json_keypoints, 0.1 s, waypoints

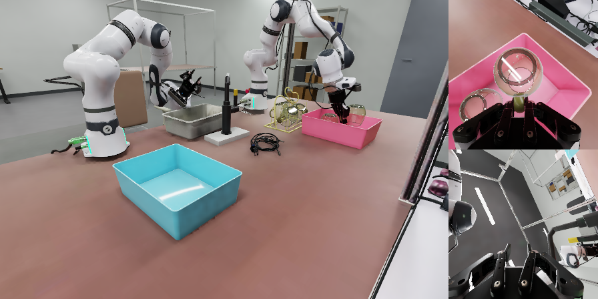R 13 -41 298, 79 -10 61, 59 40 -70, 44. L 629 399 97, 29 30 -91, 74 -67 2, 18. Camera 990 -823 429, -64 65 -40, 71 70 1
{"right": {"points": [-80.7, -28.4, 224.8, -5.4, -53.4, 320.2, 32.4, -27.7, 276.0]}, "left": {"points": [593.8, 362.9, 206.1, 643.1, 386.7, 97.6, 614.9, 411.9, 97.0]}}

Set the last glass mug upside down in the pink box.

{"right": {"points": [-83.0, -28.5, 220.8, -7.1, -53.0, 316.0, 30.5, -27.4, 271.2]}, "left": {"points": [601.5, 361.1, 157.6, 644.4, 392.1, 49.5, 629.4, 405.4, 49.2]}}
